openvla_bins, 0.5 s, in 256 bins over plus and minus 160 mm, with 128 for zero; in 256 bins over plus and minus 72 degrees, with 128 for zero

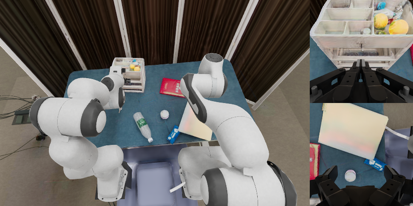R 234 -8 957, -1 53 85, -3 84 -53, 85. L -209 -156 1135, 6 -21 98, 100 4 -5, 1. Camera 1118, -2 -51 -86

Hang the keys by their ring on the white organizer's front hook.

128 128 128 128 128 128 255 104 197 158 90 128 136 114
